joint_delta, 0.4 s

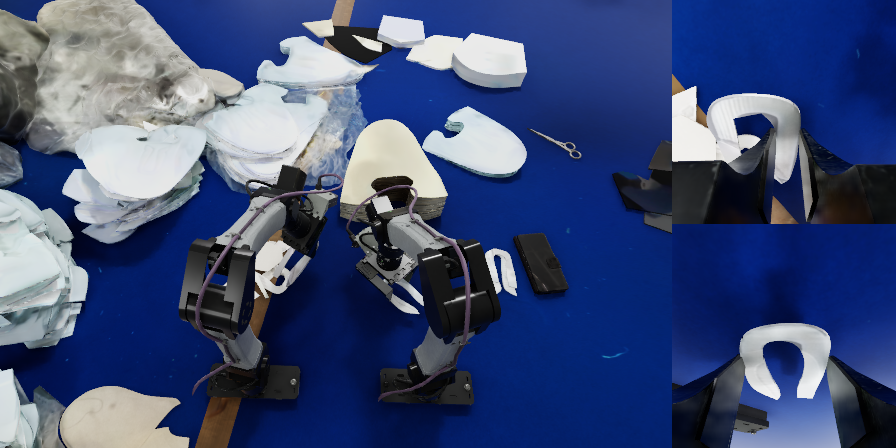R joints 18 94 55 -51 0 -27, 227 -132 42, -1 0 -100, 71 -70 0, 66. L joints -12 93 63 -43 19 20, 297 83 87, 20 -37 -91, -59 -79 19, 19. Camera -186 -4 969, 54 2 -84, 3 -100 -1

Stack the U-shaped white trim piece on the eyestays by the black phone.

R500500500500500500479 L500491500497500502481
